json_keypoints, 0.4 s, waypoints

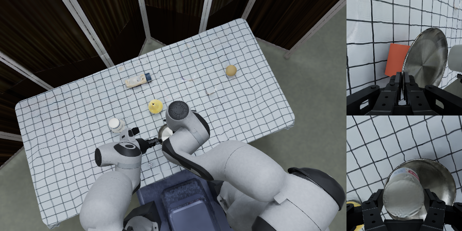R 385 -89 141, -1 2 -100, -93 36 2, 53. L 360 12 91, 0 -69 -73, 0 -73 69, 4. Camera 230 -14 1199, 20 -8 -98, -36 -93 0
{"right": {"points": [386.7, -91.2, 260.6, 419.5, -102.4, 140.1, 351.5, -76.4, 141.2]}, "left": {"points": [360.1, 94.0, 178.2, 360.0, 3.1, 99.0, 360.1, 20.4, 82.6]}}

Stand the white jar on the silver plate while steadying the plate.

{"right": {"points": [361.8, -63.1, 227.1, 386.1, -69.2, 107.2, 337.8, -56.3, 107.1]}, "left": {"points": [360.2, 93.9, 178.3, 360.1, 4.2, 97.9, 360.1, 19.0, 84.0]}}
